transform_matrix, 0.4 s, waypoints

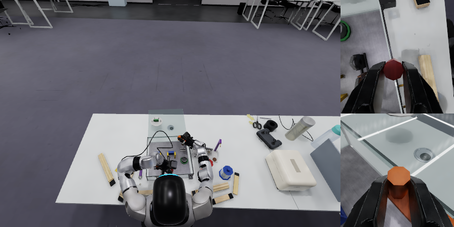R 455 -87 99, 63 67 -39, 73 -68 0, 18. L 201 -20 153, -8 -49 -87, -99 16 0, 17. Camera -108 13 1027, 65 -3 -76, -3 -100 2
right matrix: 0.268 0.732 0.626 0.455 0.287 -0.681 0.674 -0.087 0.920 0.000 -0.393 0.099; gripper: 0.018
left matrix: -0.136 -0.987 -0.080 0.201 -0.858 0.158 -0.488 -0.020 0.495 0.002 -0.869 0.153; gripper: 0.017

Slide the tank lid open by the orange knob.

right matrix: 0.273 0.732 0.624 0.459 0.292 -0.682 0.671 -0.085 0.917 -0.001 -0.400 0.101; gripper: 0.000
left matrix: -0.139 -0.987 -0.080 0.201 -0.858 0.160 -0.488 -0.020 0.494 0.001 -0.869 0.153; gripper: 0.000
